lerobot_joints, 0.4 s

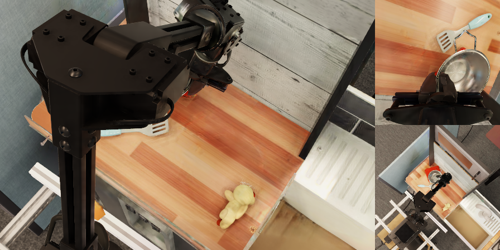R joints 7 20 22 22 53 -22, 299 82 66, -9 26 -96, -26 93 27, 7. Camera 0 -132 660, 36 26 -89, 59 -81 0
{"j1.pos": 7.3, "j2.pos": 20.4, "j3.pos": 22.0, "j4.pos": 21.6, "j5.pos": 53.1, "j6.pos": -22.2, "grip.pos": 14}

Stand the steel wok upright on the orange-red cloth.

{"j1.pos": 11.4, "j2.pos": 22.5, "j3.pos": 20.6, "j4.pos": 23.1, "j5.pos": 50.8, "j6.pos": -18.5, "grip.pos": 0}
